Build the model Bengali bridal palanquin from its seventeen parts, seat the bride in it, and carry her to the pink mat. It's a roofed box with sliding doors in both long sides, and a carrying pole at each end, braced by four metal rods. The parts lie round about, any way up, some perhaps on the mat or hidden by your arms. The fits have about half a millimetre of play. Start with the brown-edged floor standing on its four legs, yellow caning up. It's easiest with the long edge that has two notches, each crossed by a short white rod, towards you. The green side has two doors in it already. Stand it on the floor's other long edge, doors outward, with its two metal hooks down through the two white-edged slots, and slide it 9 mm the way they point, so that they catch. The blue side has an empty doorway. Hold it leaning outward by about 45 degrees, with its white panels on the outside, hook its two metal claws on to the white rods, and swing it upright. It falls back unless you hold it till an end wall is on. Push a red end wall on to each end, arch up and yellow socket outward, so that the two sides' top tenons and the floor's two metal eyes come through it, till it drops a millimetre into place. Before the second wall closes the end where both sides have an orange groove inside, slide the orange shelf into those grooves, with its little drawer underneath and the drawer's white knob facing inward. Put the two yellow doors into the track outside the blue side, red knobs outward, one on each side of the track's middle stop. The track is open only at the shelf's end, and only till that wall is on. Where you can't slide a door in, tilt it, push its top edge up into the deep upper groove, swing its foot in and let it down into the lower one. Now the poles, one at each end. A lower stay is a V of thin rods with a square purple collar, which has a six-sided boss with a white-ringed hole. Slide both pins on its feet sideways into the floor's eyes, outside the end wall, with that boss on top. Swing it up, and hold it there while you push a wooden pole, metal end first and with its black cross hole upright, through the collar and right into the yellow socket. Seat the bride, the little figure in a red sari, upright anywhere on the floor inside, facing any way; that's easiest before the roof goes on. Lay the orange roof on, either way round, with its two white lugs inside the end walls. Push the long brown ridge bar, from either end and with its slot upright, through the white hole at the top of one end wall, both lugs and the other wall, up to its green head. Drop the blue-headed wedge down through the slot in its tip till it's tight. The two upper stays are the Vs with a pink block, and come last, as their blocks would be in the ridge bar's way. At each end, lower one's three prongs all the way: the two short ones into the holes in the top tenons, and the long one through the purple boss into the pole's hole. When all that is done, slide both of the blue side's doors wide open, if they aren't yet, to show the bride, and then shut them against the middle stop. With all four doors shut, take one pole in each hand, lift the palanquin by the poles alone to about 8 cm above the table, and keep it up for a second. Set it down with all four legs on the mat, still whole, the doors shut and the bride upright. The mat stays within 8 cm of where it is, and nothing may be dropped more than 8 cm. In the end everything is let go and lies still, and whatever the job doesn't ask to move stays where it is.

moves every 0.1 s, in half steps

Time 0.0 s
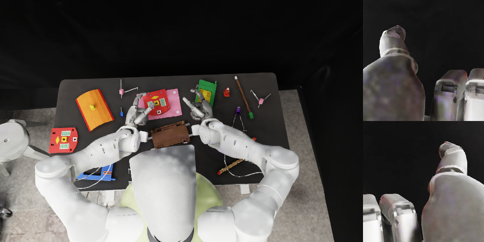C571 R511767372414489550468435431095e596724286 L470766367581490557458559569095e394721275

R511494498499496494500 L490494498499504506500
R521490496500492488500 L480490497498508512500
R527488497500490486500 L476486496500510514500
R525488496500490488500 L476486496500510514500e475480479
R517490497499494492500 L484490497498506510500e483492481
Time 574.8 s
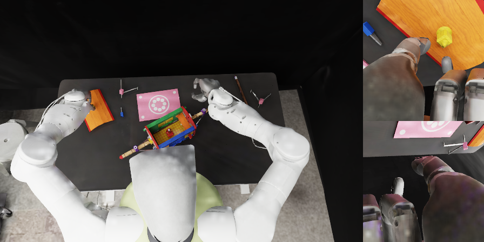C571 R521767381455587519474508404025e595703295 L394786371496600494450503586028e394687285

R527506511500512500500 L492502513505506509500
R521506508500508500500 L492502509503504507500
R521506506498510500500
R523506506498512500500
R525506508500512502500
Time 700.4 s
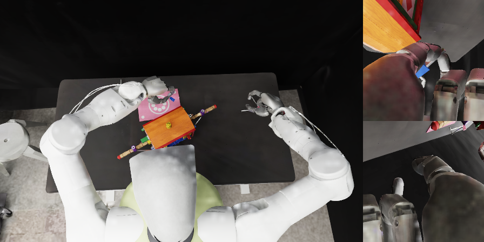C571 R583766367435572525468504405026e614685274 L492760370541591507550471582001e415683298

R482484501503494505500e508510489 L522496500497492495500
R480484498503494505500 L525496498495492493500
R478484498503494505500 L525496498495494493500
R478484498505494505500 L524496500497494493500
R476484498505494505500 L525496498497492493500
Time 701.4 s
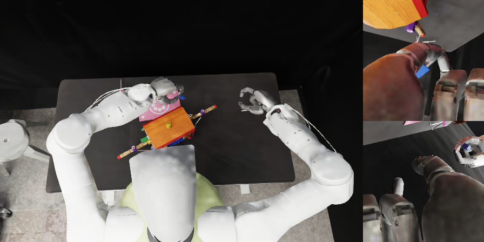C571 R572758367427565522478508403026e616687271 L504758370550586507536472589001e419685300

R478484498503494505500 L525496498495494493500
R476482498503494505500 L524496500495492493500
R476482500505494505500 L524496500497492493500
R478482500505494505500 L527496499497494493500
R486488500 L516498499497496495500
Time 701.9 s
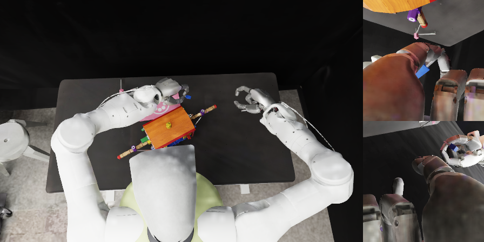C571 R566754366423561520483510402026e615687271 L510757370554584507529474592001e421686301

R484488499504496503500e505512493 L516498499497494495500
R480484498503496505500e505514493 L522498500497492493500
R480484498503496505500 L527498499495494493500
R478484498503494505500 L524498500495494493500
R476484498505494505500 L524496500497494493500
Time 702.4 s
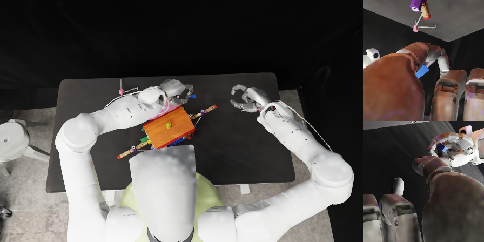C571 R561750366420558518487513402026e616688271 L516757370559581507522475594001e423688301

R476484500505494505500 L525496498497492493500
R478482500503494505500 L525498498495492493500
R486488500503496505500 L516498499497496495500
R484488499503496505500e503514496 L516498501497496495500
R480484498503494505500e503514496 L520496502497494493500
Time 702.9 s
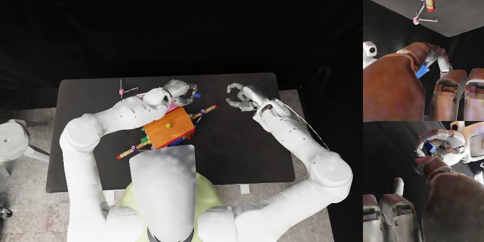C571 R556746366417554516491515402026e616689272 L521756370562578508516478596001e425690302

R480484498503494505500 L525496498497492493500
R478484498503494505500 L525498498495492493500
R476484498503494505500 L525498498495494493500
R478484498506494503500 L522498500497494493500
R482486499506496503500 L520496500497494495500
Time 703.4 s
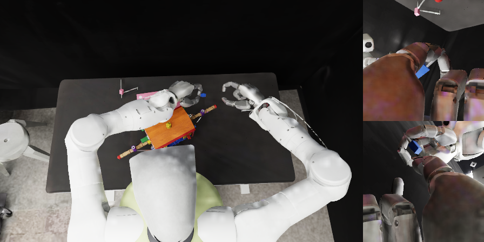C571 R550742365415550513495518402026e615690273 L527755370566574509508480598001e428692303

R484488499503496505500e502514498 L518498499497494495500
R490492500e503516496 L518498499497496495500
L516498499497496495500
L516498501499496496500
L514498500499496496500
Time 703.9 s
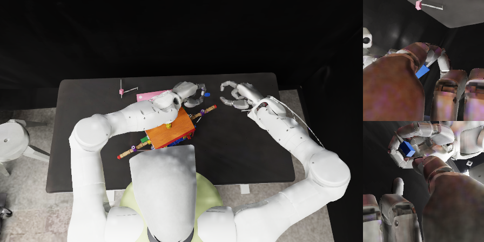C571 R548741365413548512497519402026e615691272 L531754370569572510504482598001e431693303

L512498500496496497500
L512498500496496497500
L510500500
Re503512494 L508500499498496498500
Re503514492 L508498499
